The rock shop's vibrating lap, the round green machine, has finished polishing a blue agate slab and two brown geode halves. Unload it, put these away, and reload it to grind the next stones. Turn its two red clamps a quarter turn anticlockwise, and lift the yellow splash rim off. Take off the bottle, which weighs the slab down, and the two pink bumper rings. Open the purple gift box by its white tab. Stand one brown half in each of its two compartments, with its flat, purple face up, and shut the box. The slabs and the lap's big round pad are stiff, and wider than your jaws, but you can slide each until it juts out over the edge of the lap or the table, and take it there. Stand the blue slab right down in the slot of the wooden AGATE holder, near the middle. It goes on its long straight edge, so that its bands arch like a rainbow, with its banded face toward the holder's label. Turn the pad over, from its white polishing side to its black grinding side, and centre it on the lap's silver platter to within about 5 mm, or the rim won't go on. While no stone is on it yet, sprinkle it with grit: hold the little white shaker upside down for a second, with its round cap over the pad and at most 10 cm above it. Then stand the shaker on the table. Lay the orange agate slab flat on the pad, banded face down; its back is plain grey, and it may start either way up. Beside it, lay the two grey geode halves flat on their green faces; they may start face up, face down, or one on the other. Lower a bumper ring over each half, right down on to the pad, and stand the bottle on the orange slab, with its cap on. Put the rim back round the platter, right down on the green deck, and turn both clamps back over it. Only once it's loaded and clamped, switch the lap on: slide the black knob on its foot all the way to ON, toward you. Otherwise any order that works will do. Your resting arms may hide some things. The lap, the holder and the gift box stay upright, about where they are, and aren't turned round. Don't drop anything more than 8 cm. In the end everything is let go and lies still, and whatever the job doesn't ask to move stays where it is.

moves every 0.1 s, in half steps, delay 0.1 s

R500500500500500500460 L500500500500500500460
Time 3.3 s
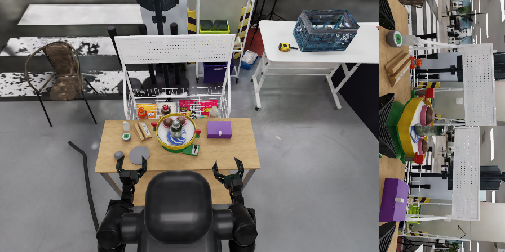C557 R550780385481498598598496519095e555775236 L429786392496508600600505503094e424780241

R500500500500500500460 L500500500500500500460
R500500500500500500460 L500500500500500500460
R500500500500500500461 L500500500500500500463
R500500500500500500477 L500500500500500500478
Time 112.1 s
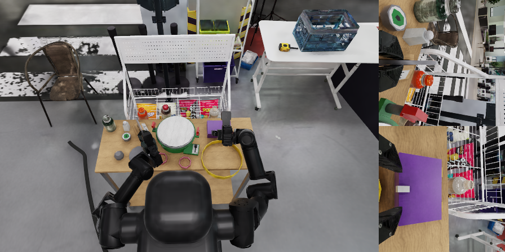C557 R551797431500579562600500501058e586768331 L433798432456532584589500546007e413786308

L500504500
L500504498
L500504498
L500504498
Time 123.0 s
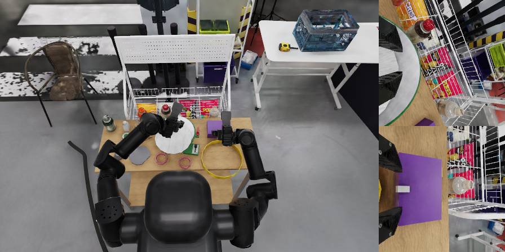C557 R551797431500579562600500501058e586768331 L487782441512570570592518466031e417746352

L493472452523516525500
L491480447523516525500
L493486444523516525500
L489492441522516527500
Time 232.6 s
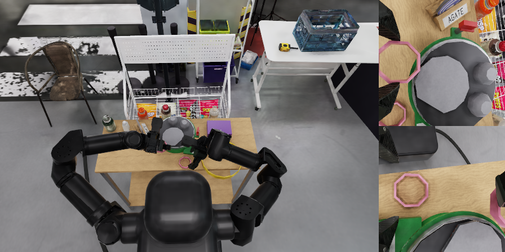C557 R502806387458591505513500599084e592745343 L466785401506591541599501483067e391698339

L520484571502506498500
Re506482504 L518492573500504500500
Re506480504 L510496543
R504500506 L509496545502502500500
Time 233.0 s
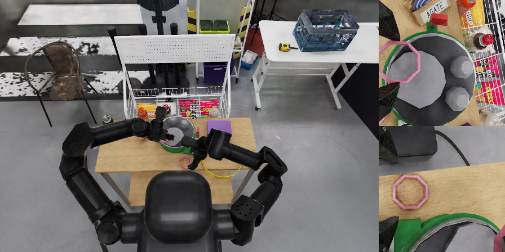C557 R502806387458591505513501599084e593744343 L470782414509591541598500479067e399696344

L519500557500506500500
L520498571500506500500
L507496546
R494514504 L509496547502502500500
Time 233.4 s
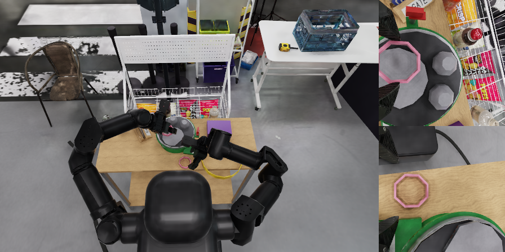C557 R502806387458591505513501599084e593743344 L473782424510591541597500475067e408696349

R488530505e494498506 L519498559500506498500
R482536499e490502507 L518498565
R490522501 L505496546502500500500
R490518499 L508498537
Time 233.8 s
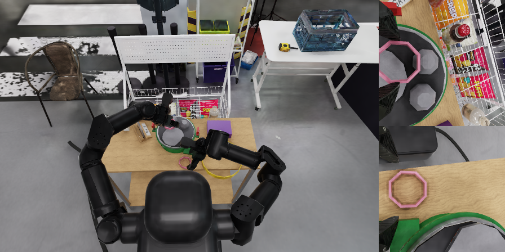C557 R500811388458591505514500599084e592743344 L477782435512591541596500472067e417697353

R488520499 L508500535500502500500
R488520497 L508500533
R490516499 L502500528500502500500
R492514500 L505502522
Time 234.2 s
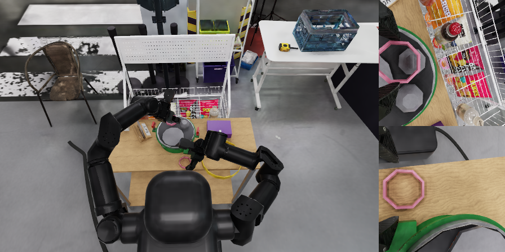C557 R499814389458591505514500599084e590745345 L479782441513590541595500470067e424698356

R492512498 L503500518
R494510500 L503500516
R494508500 L503500516
R494508500e498492504 L501502514500502500500e516518507
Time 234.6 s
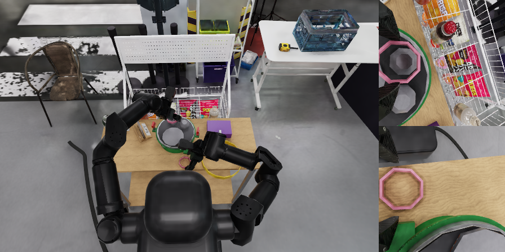C557 R498816389458591505514500599084e589745345 L480782445513590541595500469067e429700357

R492510498e498492504 L501500514e514520507
R496504502 L506500506
R496502500 L506498502
hold
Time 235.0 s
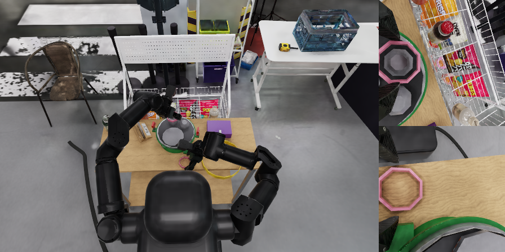C557 R497818389458591505514500599084e589745345 L480782447513590540595500468067e431702358

hold
hold
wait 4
L500518498
L500534498502502498500
